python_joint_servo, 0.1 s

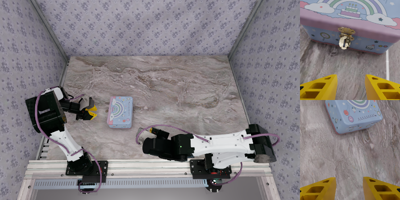R joints 87 72 50 -34 36 1, 114 -7 167, 61 41 -68, 79 -38 48, 31. L joints 25 109 64 -67 48 113, 280 296 72, 7 -78 -63, -98 -15 8, 32. Camera -160 -1 958, 50 -1 -86, -1 -100 0
right.servo_j([1.518, 1.254, 0.870, -0.599, 0.624, 0.020])
right.gripper.move(0.031)
left.servo_j([0.429, 1.906, 1.110, -1.162, 0.838, 1.979])
left.gripper.move(0.032)

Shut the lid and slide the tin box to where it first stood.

right.gripper.move(0.030)
left.servo_j([0.467, 1.872, 1.146, -1.209, 0.897, 2.021])
left.gripper.move(0.033)
